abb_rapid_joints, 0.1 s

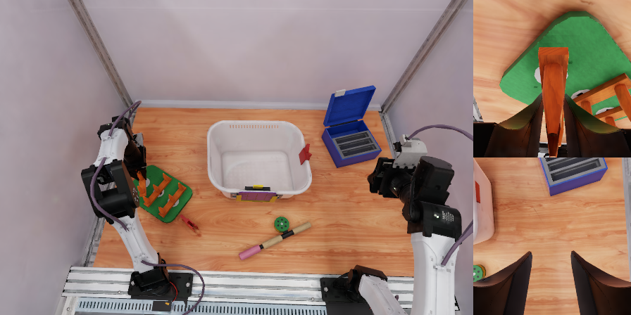R joints -13 54 66 -48 -10 -5, 267 -337 269, 81 0 -59, -2 -100 -3, 44. L joints 19 122 99 -65 1 6, 361 431 57, 3 0 -100, 23 -97 1, 21. Camera -89 48 970, 51 3 -86, 3 -100 -1
T_ROB_R: MoveAbsJ [-12.8,53.9,65.8,-48.2,-10.4,-5.3], vmax, fine, tool0;
T_ROB_R: g_MoveTo 43.9;
T_ROB_L: MoveAbsJ [18.6,121.7,98.9,-65.1,0.9,5.6], vmax, fine, tool0;
T_ROB_L: g_MoveTo 21.3;

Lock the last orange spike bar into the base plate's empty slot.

T_ROB_R: MoveAbsJ [-13.8,52.8,63.1,-45.9,-9.4,-6.3], vmax, fine, tool0;
T_ROB_R: g_MoveTo 43.5;
T_ROB_L: MoveAbsJ [18.6,121.4,98.4,-65.8,0.6,5.6], vmax, fine, tool0;
T_ROB_L: g_MoveTo 0.0;
